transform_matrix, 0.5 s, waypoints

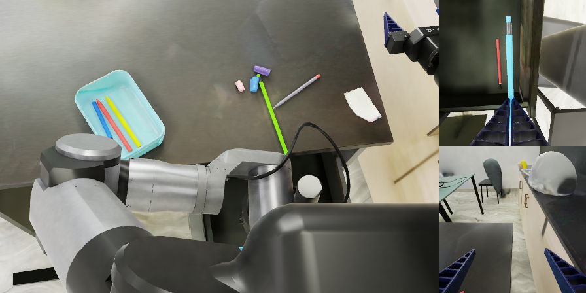R 532 -214 493, 94 15 -30, 16 -99 -2, 103. L 157 46 250, -8 -17 -98, -98 -15 10, 5. Camera 4 199 1160, 37 -7 -93, -2 -100 6
right matrix: 0.298 0.157 0.942 0.532 0.032 -0.987 0.155 -0.214 0.954 -0.016 -0.299 0.493; gripper: 0.103
left matrix: 0.161 -0.984 -0.079 0.157 -0.974 -0.145 -0.173 0.046 0.158 0.105 -0.982 0.250; gripper: 0.005

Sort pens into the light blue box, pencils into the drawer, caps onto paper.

left matrix: 0.149 -0.986 -0.077 0.160 -0.978 -0.135 -0.157 0.051 0.145 0.099 -0.985 0.113; gripper: 0.000
